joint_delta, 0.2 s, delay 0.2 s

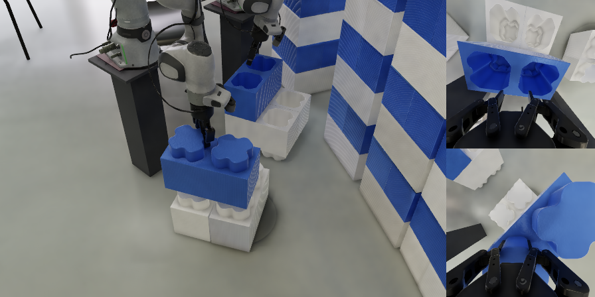R joints -13 40 -2 -144 -23 181 -60, 384 -369 422, -4 0 -100, 93 -37 -4, 55. L joints -58 40 9 -152 -113 156 37, 152 145 411, -24 -16 -96, 44 -90 3, 64. Camera 1208 -1091 1353, -53 52 -67, 72 69 -4

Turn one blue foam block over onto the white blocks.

R537543473511507549514460 L414512515508360554614501
